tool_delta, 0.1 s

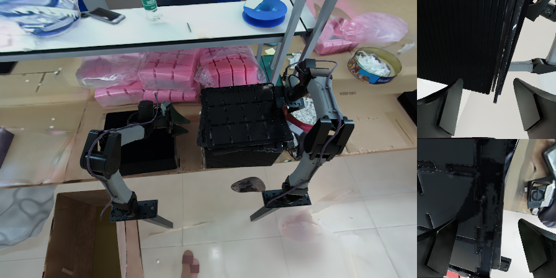R 326 733 552, -28 92 27, 96 24 16, 87. L -123 768 493, 94 25 25, 23 -97 9, 73. Camera 1767, -2 88 48, 100 2 0

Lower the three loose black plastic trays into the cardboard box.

R500495513503501501501 L492520533484491503499
